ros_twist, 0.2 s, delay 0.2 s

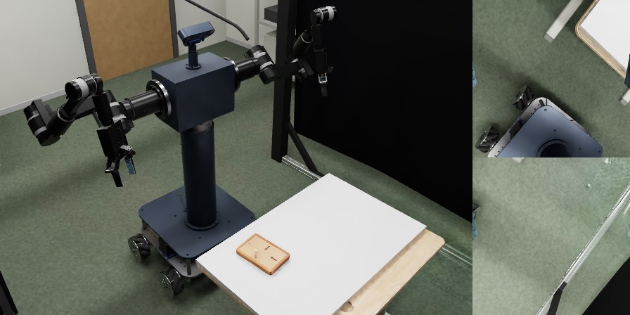R 352 -511 351, 30 2 -95, 57 -81 16, 84. L 353 509 353, 30 -2 -95, 65 -72 23, 84. Base. Camera 1569 -1042 1317, -63 53 -56, 64 77 0

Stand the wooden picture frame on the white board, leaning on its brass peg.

right_twist: {linear: {x: 0.000, y: 0.000, z: 0.000}, angular: {x: 0.00, y: 0.00, z: 0.00}}
right_gripper: {position: 0.084}
left_twist: {linear: {x: 0.000, y: 0.000, z: 0.000}, angular: {x: 0.00, y: 0.00, z: 0.00}}
left_gripper: {position: 0.084}
cmd_vel: {linear: {x: 0.048, y: 0.012}, angular: {z: 0.00}}
